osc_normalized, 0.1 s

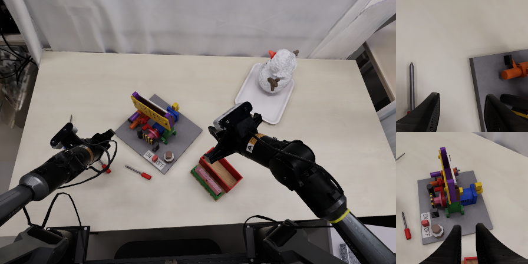R 253 -107 316, 59 47 -66, 64 -77 2, 13. L 280 224 111, 54 -4 -84, 57 -72 40, 40. Camera -3 0 859, 41 -11 -91, -2 -99 11

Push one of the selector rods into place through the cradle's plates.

[-0.027, -0.033, 0.005, 0.010, -0.012, -0.010, 0.77, -0.018, -0.003, -0.021, 0.012, 0.039, 0.010, 0.22]
